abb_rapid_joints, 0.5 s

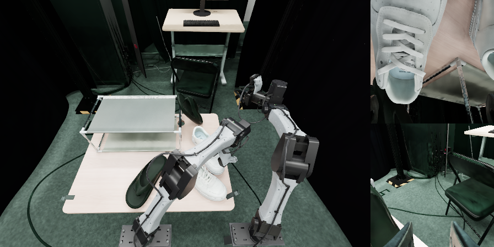R joints -12 121 102 4 -52 -12, 593 -224 283, 75 64 -16, 65 -76 -1, 35. L joints -51 128 124 -86 -29 92, 336 -53 154, 37 31 -87, -61 79 2, 97. Camera -52 65 816, 63 -1 -78, -2 -100 0
T_ROB_R: MoveAbsJ [-12.3,120.8,101.8,4.1,-52.1,-11.7], vmax, fine, tool0;
T_ROB_R: g_MoveTo 34.6;
T_ROB_L: MoveAbsJ [-50.7,128.1,124.2,-86.3,-29.2,91.8], vmax, fine, tool0;
T_ROB_L: g_MoveTo 97.4;

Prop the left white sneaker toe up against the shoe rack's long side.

T_ROB_R: g_MoveTo 34.0;
T_ROB_L: MoveAbsJ [-50.3,130.6,124.7,-78.2,-31.0,101.9], vmax, fine, tool0;
T_ROB_L: g_MoveTo 98.2;
